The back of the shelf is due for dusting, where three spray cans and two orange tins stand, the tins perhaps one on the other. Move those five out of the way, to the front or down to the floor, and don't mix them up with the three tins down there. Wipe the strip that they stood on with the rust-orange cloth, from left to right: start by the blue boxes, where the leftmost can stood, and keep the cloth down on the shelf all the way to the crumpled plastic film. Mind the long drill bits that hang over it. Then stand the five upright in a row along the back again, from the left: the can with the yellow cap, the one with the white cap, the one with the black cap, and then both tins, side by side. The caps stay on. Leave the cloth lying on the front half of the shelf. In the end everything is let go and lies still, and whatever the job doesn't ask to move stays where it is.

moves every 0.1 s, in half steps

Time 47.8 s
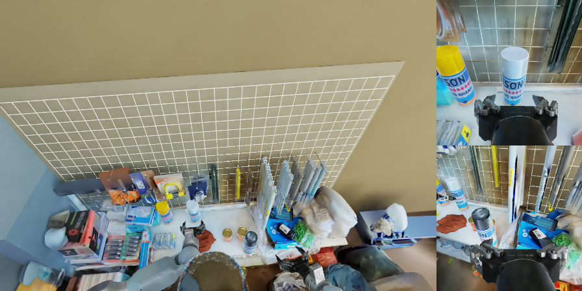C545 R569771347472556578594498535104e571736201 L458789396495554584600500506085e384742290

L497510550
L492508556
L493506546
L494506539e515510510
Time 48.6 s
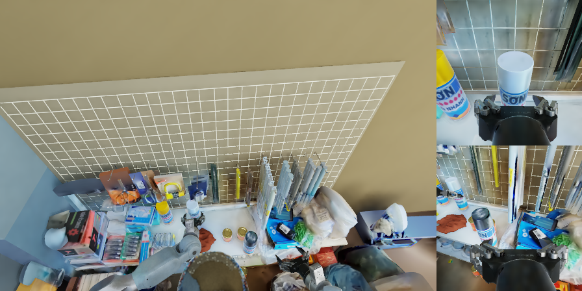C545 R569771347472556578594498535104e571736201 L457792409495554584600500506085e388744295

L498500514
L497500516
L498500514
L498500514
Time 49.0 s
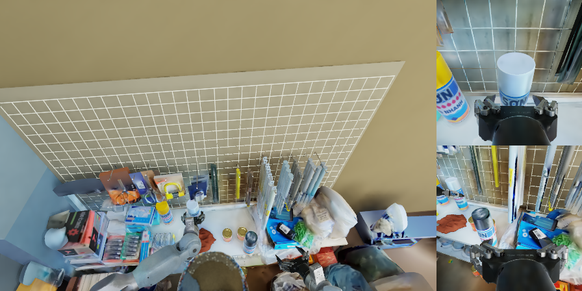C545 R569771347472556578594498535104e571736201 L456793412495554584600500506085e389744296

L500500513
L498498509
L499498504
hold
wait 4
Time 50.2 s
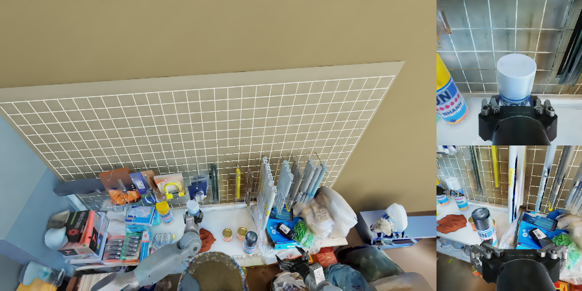C545 R569771347472556578594498535104e571736201 L456793413495554584600500506064e389744297

L500500500500500500460
L497500500500500500460
L499482494
L502466488
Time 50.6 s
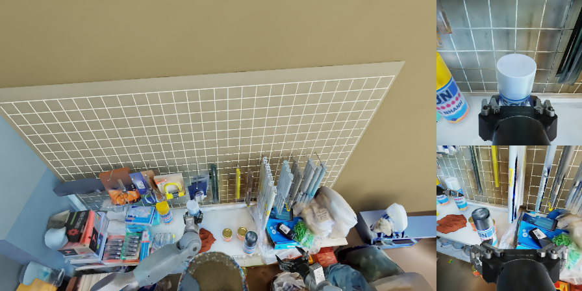C545 R569771347472556578594498535104e571736201 L456792412495554584600500506064e388743296

L513446472503510500490
L522438458503518500490
L531434438502526501490
L546430426502532501490
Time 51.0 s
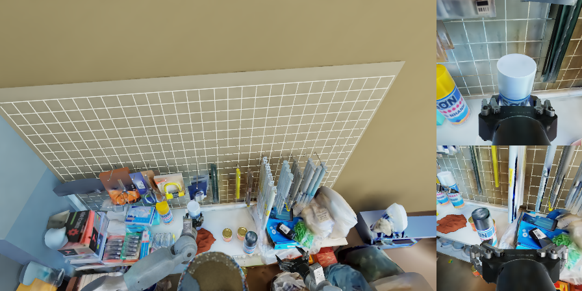C545 R569771347472556578594498535104e571736201 L461781402506554584600501492064e382738292

L554446433502530501490e470482470
L559462445502526501490e487496481
L558474449500524500490
L532482472502514501490
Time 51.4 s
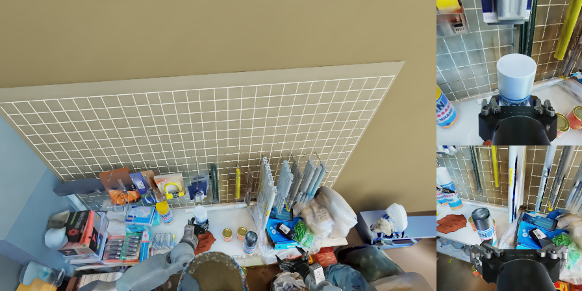C545 R569771347472556578594498535104e571736201 L471775391520555581597502475064e377736289

L538490477502512501490
L553494471500518503490
L572494461502522501490
L545492477503514500490
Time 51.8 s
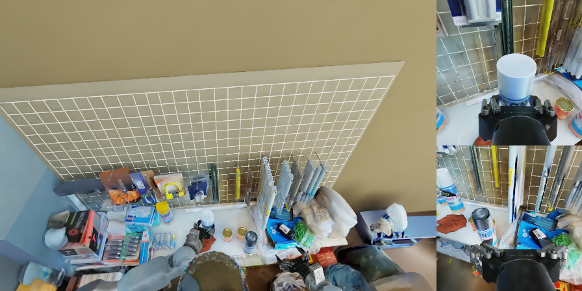C545 R569771347472556578594498535104e571736201 L480774385528555579593504464064e378736290

L546496476500514500490e503492518
L557496472502518501490e505492525
L572494464502522501490
L546494476500514500490
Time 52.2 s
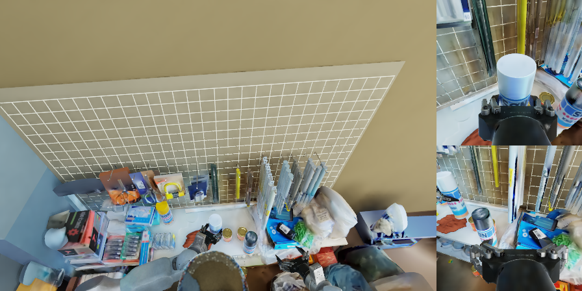C545 R569771347472556578594498535104e571736201 L491775380536555575589504454064e379735294

L545494477500514500490
L557496472502518501490
L572496464502522501490e516494537
L545496477502514501490e509484533
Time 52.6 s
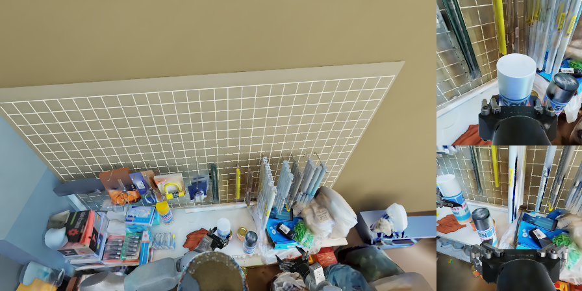C545 R569771347472556578594498535104e571736201 L501775374544556570583505444064e382735298

L545494480502514501490
L557496472502518501490
L572496464500522500490
L544496479500512500490e514486533
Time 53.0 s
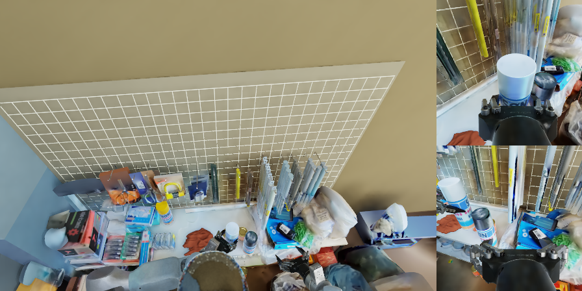C545 R569771347472556578594498535104e571736201 L512775368552557564575506434064e385735303

L533520488503510500490e511486530
L533544491503510503490
L530550486499510502490
L517546496
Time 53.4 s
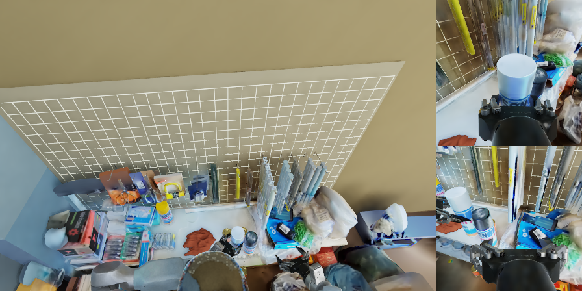C545 R569771347472556578594498535104e571736201 L517782367556556561571507430064e387734306

L502550504
L500552503
L503528500
L503520500
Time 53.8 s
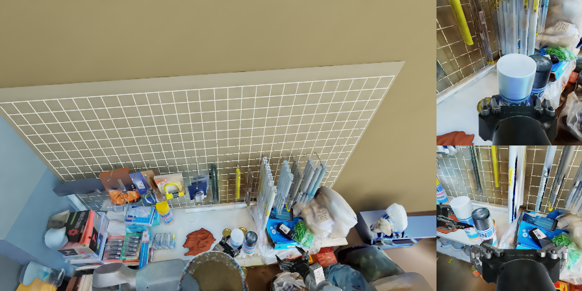C545 R569771347472556578594498535104e571736201 L517790367555556561571507430064e388736305

L504520501
L503526500
L503520500
L506514499
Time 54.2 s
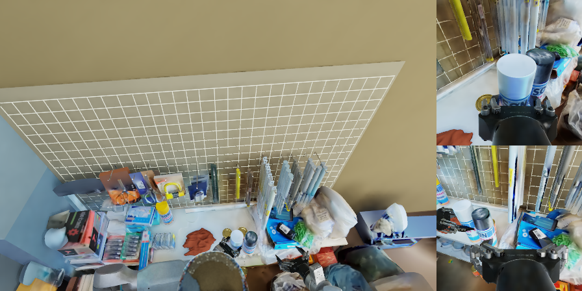C545 R569771347472556578594498535104e571736201 L517794368555557561571507430064e388737305

L506510499
L506510499
L504510498
L504510498
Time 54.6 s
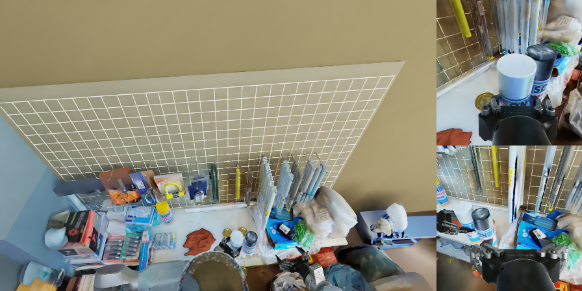C545 R569771347472556578594498535104e571736201 L517797368555557561571507430064e389737305

L504508498
L506504499
L507500498
L505498497
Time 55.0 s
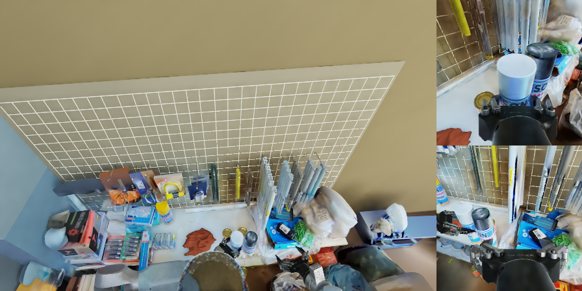C545 R569771347472556578594498535104e571736201 L517797368555556561571507430064e389737305

L504498498
L504498498
L503498497
L503498497
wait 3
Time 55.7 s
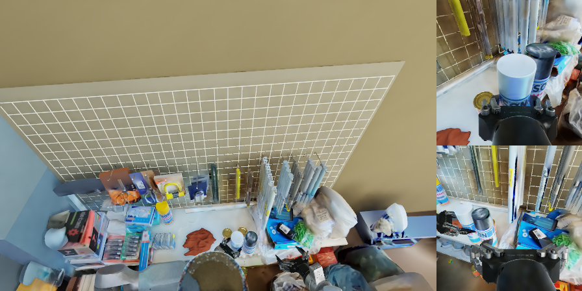C545 R569771347472556578594498535104e571736201 L517797368556556561571507430064e389738305

L502500501500500500522
L502500501500500500522
L500500500500500500520
L497502500500498500507
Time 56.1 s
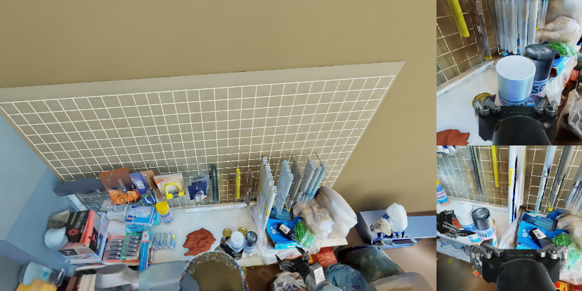C545 R569771347472556578594498535104e571736201 L518797368556556561571506430085e389738305

L496504502
L497504500
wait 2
L484496484
L472492468
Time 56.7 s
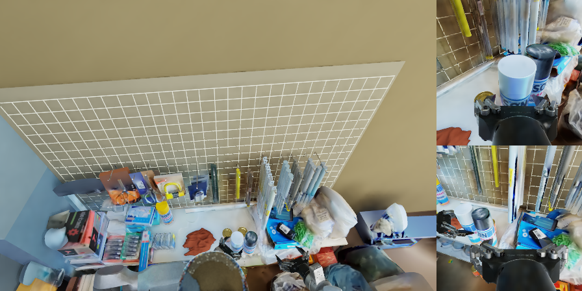C545 R569771347472556578594498535104e571736201 L515796367555556562571507430086e387737303

L458486454
L453484447
L461486457
L453490479500492500500e469492456
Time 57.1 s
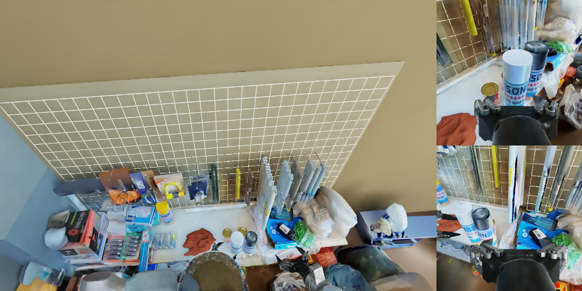C545 R569771347472556578594498535104e571736201 L507793359555556562572507431086e379733297

L438492500498482499500e469494450
L425494508498478499500
L456492505501488498500
L459496512500486497500
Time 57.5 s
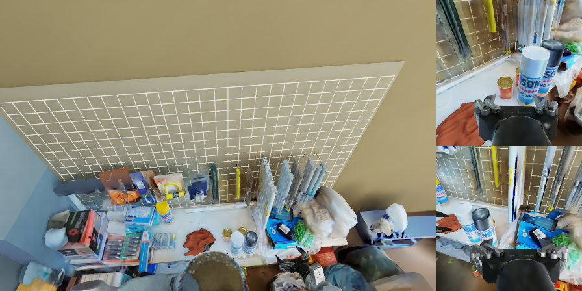C545 R569771347472556578594498535104e571736201 L495792360548555568580506440086e374731289

L445496525500480497500
L430498530500476500500
L455496520500484500500e491500474
L455496520500484497500e492502472
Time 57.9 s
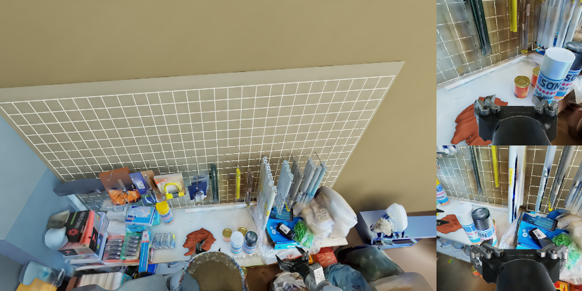C545 R569771347472556578594498535104e571736201 L485792365539555574587505451086e372730285

L441496527500478497500
L426498532501474498500
L454498521501484498500
L452502520498484499500
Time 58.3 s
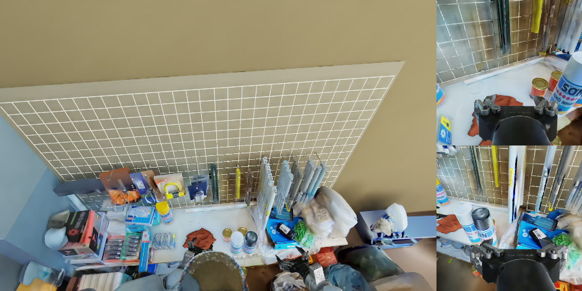C545 R569771347472556578594498535104e571736201 L474791370529554579593503463086e370729281

L440498528498478499500
L428496534501474498500e495504478
L454498521501484498500e498506480
L451502519498482499500
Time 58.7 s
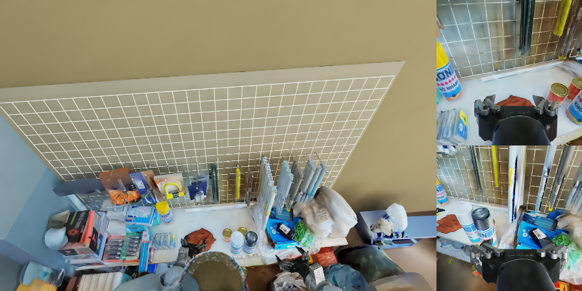C545 R569771347472556578594498535104e571736201 L463791375518554582597502477086e370729279

L439498527498476499500
L428494534501474498500
L454498521501484498500
L451500521500484500500
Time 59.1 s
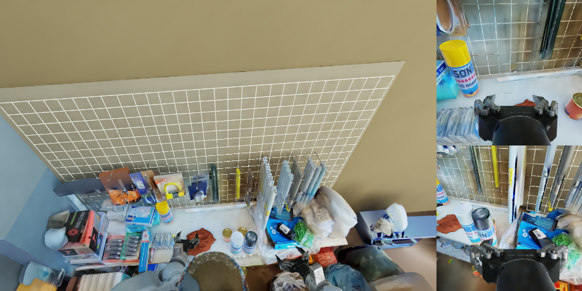C545 R569771347472556578594498535104e571736201 L452790381507554584600501491086e369729278

L440500525498478499500
L428494534501474498500e503510487
L451494524501484498500e503510487
L455500520500484497500
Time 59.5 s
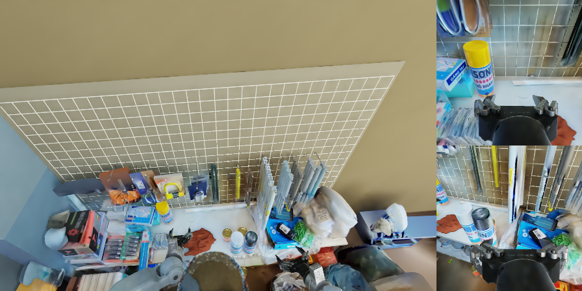C545 R569771347472556578594498535104e571736201 L440789386496554584600499505086e370730277

L443500525500478497500
L433496530501476498500
L455496523501484498500
L462494520500486500500
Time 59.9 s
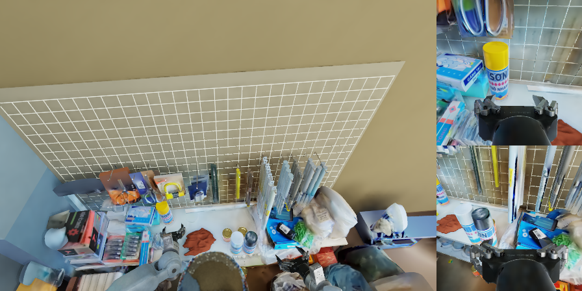C545 R569771347472556578594498535104e571736201 L430789390485554583598498519086e370731277

L465496520500486500500
L468494520501488498500e507512498
L473496514501490498500e507510495
L480500509500492500500
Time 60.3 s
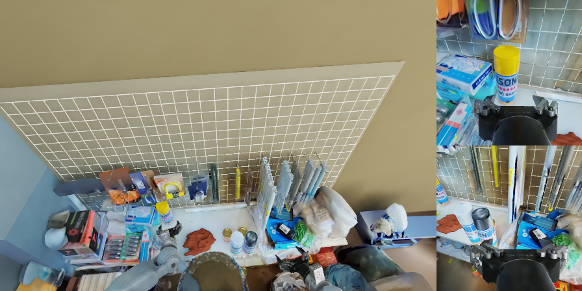C545 R569771347472556578594498535104e571736201 L424788393479554582596498526086e371732277

L484502507
L486500507500496500500
L486498507501494498500
L486496507
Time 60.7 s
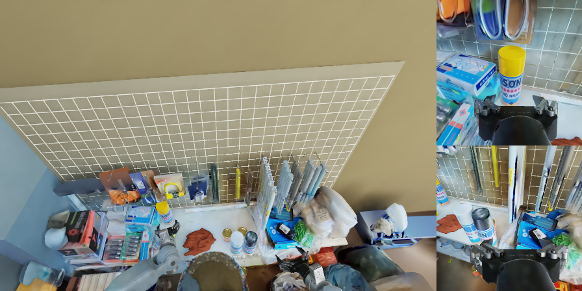C545 R569771347472556578594498535104e571736201 L421789394477554581596498529086e371733277

L491498508500496500500
L489498507
L492498506500496500500
L496498505
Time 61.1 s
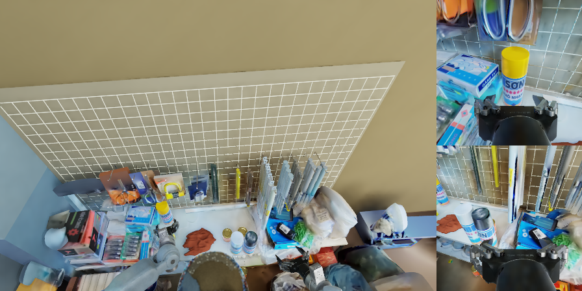C545 R569771347472556578594498535104e571736201 L419789395475554580595498531086e372733278

L500496503
hold
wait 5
L493506528
L485512550
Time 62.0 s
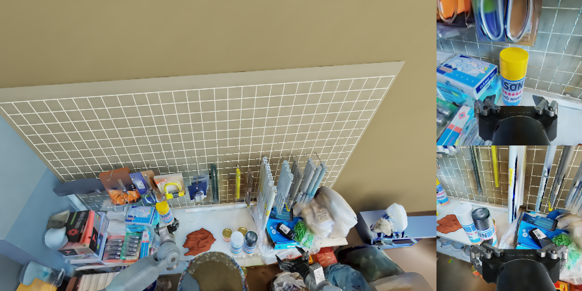C545 R569771347472556578594498535104e571736201 L419789398475554580595497531086e372734279

L478512552
L481510541
L485508534
L486506530
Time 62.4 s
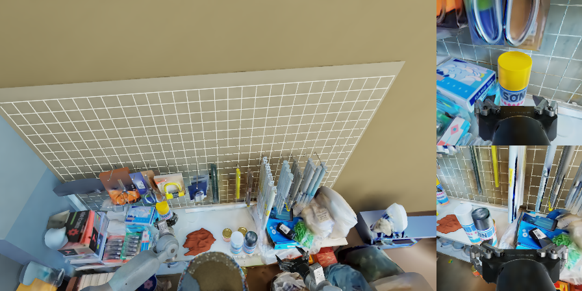C545 R569771347472556578594498535104e571736201 L416791406475554580595497532086e374735283

L489506522
L493504515e507508498
L494502513e505508497
L494506510
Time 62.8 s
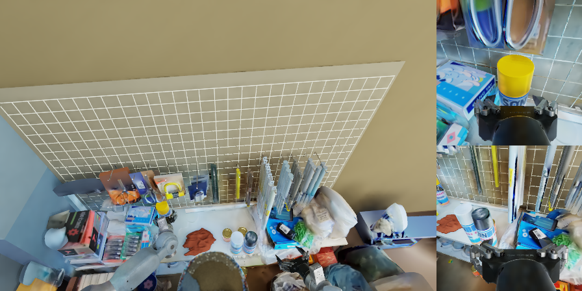C545 R569771347472556578594498535104e571736201 L415791410475554580595497532086e376736284

L495508509
L494504510
L495502512
L495502512
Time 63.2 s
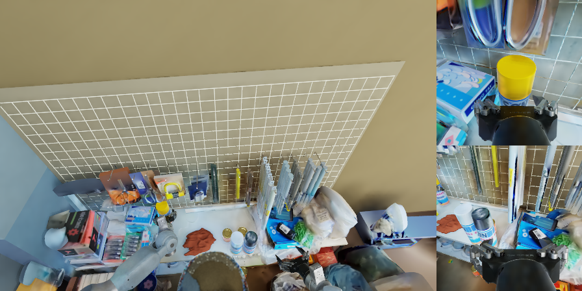C545 R569771347472556578594498535104e571736201 L414792412474554580595498532086e376736285

L498502506
hold
hold
hold
L499502502500502500460
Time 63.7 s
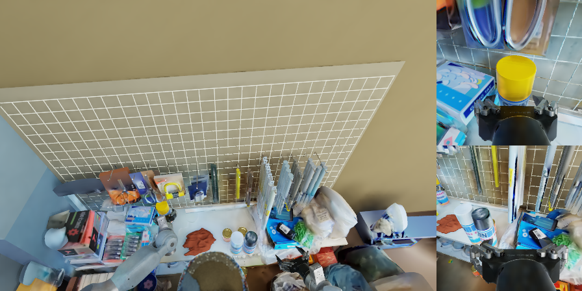C545 R569771347472556578594498535104e571736201 L414792412475554580595497531081e376736285

L497502500500502500460
L494500498500500500460
L497500497500500500460
L498500499500500500460
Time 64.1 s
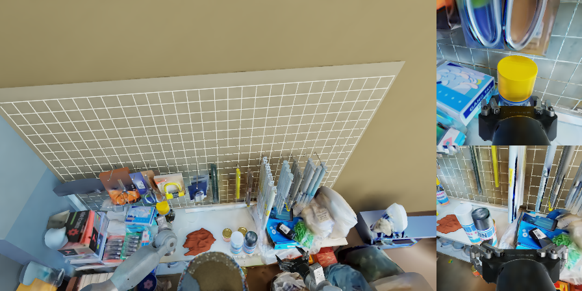C545 R569771347472556578594498535104e571736201 L414792412475554581595497531066e376736284

L498500499500500500460
L500490487500502500490
L501480474500506500490
L507476454502514501490
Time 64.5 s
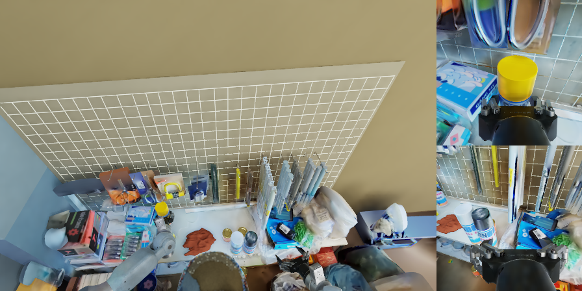C545 R569771347472556578594498535104e571736201 L413790408477554581596498528066e373733281

L514478439502520501490
L514488449500514500490
L516452459500520500490e466456456
L518410460502528501490
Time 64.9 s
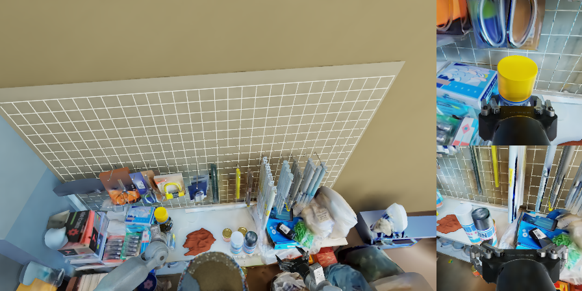C545 R569771347472556578594498535104e571736201 L415785398488555583599499515066e366724272

L518412453503526503490
L535444446504526501490
L541470438500526500490
L550482456502522501490
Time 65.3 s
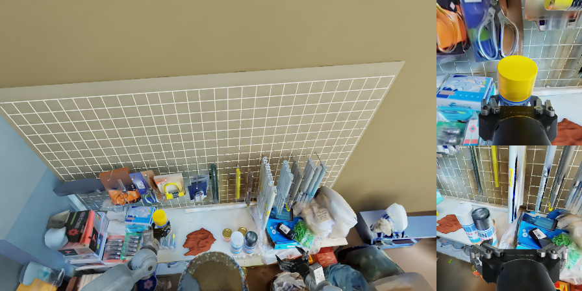C545 R569771347472556578594498535104e571736201 L420774388501554584600501498066e359710263

L570490472502520501490
L585498477500520500490
L560496485501514498490e506522499
L559498489501514498490e508526499
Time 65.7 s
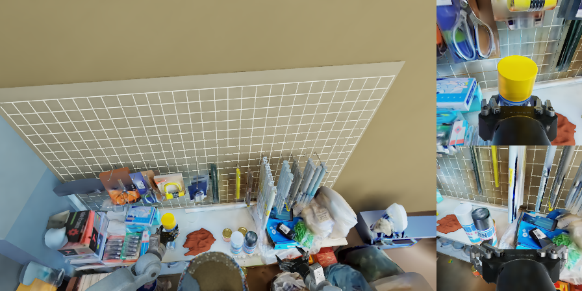C545 R569771347472556578594498535104e571736201 L432774383510554584599502486066e359712263

L566500490500516500490
L584498487501520498490
L557496491501514498490
L556500489500514500490
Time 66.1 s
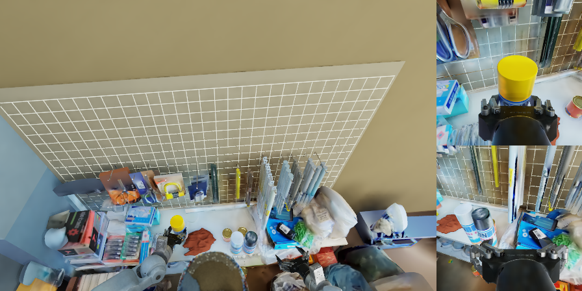C545 R569771347472556578594498535104e571736201 L443775381518555582597503476066e361716265

L567502488502518501490
L585506482501520498490
L559502489501514498490e515532504
L557506488501514498490e516534503
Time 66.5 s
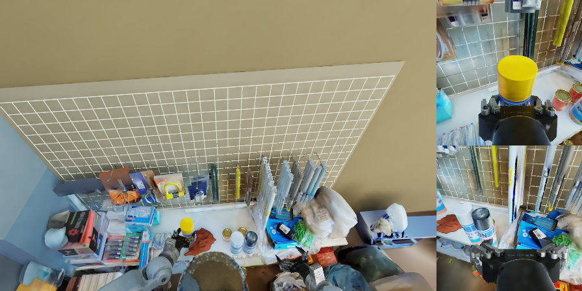C545 R569771347472556578594498535104e571736201 L456777378527555579594504465066e364722267

L563510487500516500490
L576516480500518500490
L553508490501512498490
L554510488501514498490
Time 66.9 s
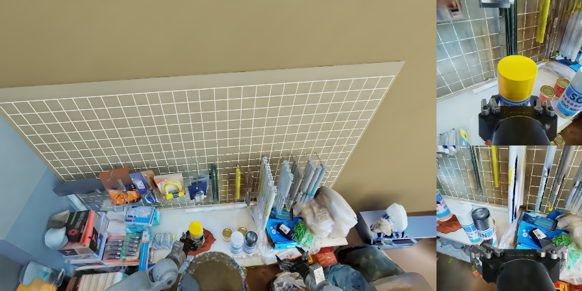C545 R569771347472556578594498535104e571736201 L466780375534555576590504457066e366727268

L563512487502518501490
L578516482500520500490
L553508490500512500490
L553508490500512500490
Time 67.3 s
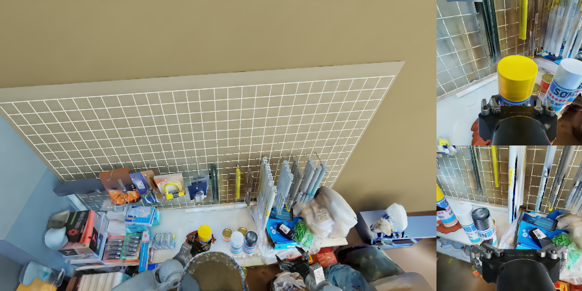C545 R569771347472556578594498535104e571736201 L478784372542556572584506447066e370732272

L564512486500518500490
L578514482501520498490
L570516485502518501490
L564516486500516500490
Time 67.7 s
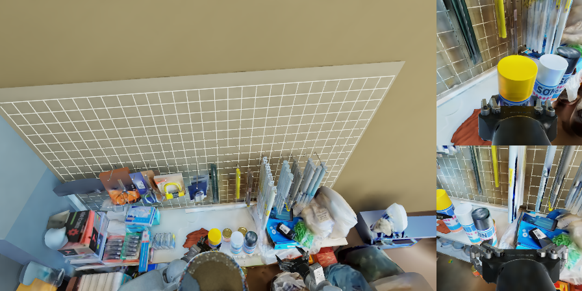C545 R569771347472556578594498535104e571736201 L491788368550556566577506437066e374737277

L553512490501514498490
L534506494501508498490
L523510498e506498524
L520514501501504498490e505496525
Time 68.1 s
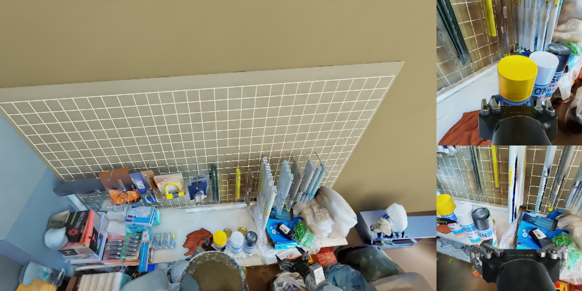C545 R569771347472556578594498535104e571736201 L496791367553556564574506433066e376738280

L520516498
L517512501500504500490
L517506498
L512504502
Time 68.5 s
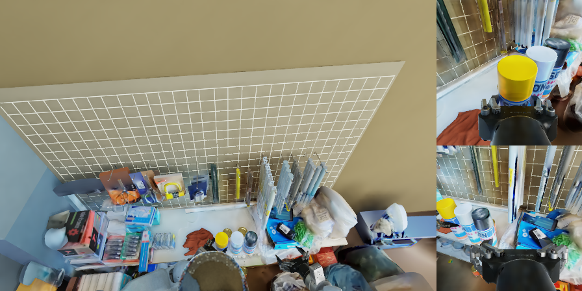C545 R569771347472556578594498535104e571736201 L498795367554557562573506432066e377739282

L509504502
L509506502
L510506501e500494513
L511506499e501494514
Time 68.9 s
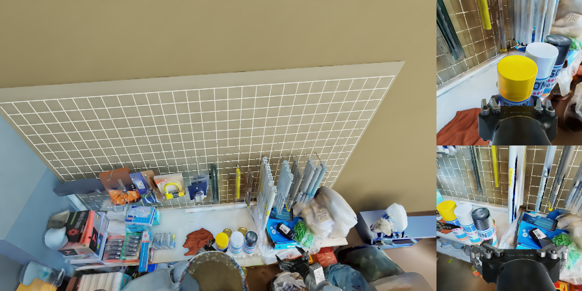C545 R569771347472556578594498535104e571736201 L498797367554557562573506432066e378739283

L507500501
L504498501
L504498501
L504498501
L504498501
L504500501
L504500498
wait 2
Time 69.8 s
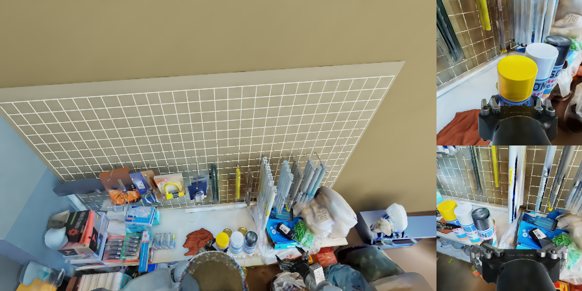C545 R569771347472556578594498535104e571736201 L499797367554556563573506432066e378739284

L501500498500502500521
L501500498500502500521
L500500500500500500518
L500500500500500500506
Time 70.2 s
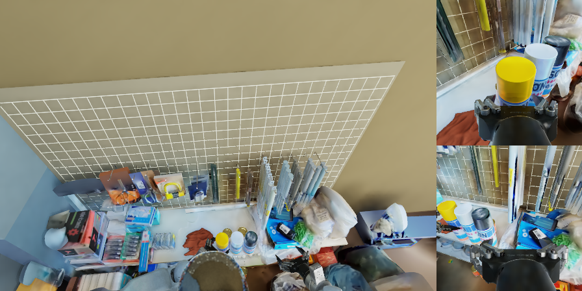C545 R569771347472556578594498535104e571736201 L499797367554556562572506431085e377738284

hold
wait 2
L487496487
L475492474
L461490457
